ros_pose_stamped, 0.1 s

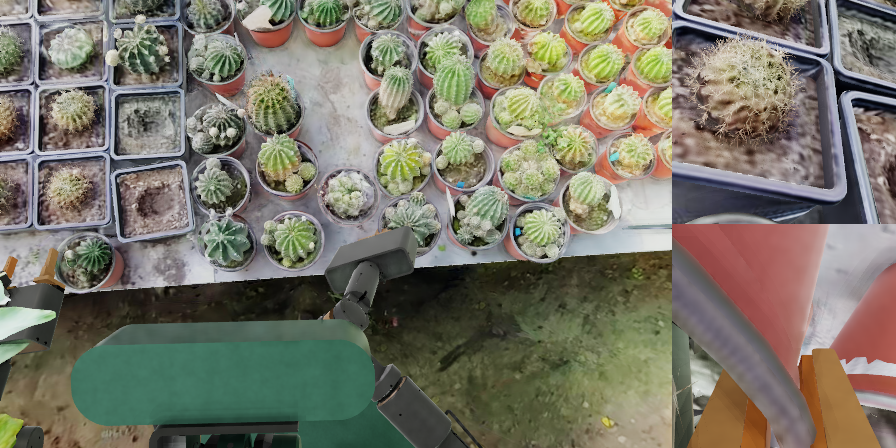R 398 -147 122, 56 -24 -79, -20 89 -41, 4. L 345 424 241, 92 -1 -38, 10 -95 28, 72. Camera 222 -56 1101, 19 -1 -98, -2 -100 0
right_pose: {position: {x: 0.3980, y: -0.1467, z: 0.1217}, orientation: {x: -0.157, y: 0.934, z: -0.176, w: 0.269}}
right_gripper: {position: 0.0045}
left_pose: {position: {x: 0.3448, y: 0.4242, z: 0.2409}, orientation: {x: 0.822, y: 0.122, z: 0.549, w: 0.090}}
left_gripper: {position: 0.0720}

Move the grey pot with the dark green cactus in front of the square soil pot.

right_pose: {position: {x: 0.3917, y: -0.1476, z: 0.1396}, orientation: {x: -0.193, y: 0.927, z: -0.166, w: 0.275}}
right_gripper: {position: 0.0000}
left_pose: {position: {x: 0.3448, y: 0.4243, z: 0.2409}, orientation: {x: 0.822, y: 0.122, z: 0.549, w: 0.090}}
